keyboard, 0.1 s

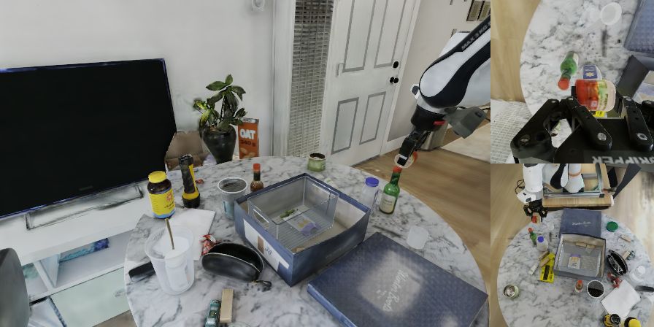R 471 348 700, -6 97 22, -76 10 -64, 52. Camera 587, -1 45 89, 100 2 0

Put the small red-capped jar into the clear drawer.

> a12 f1 w2 l1 x40
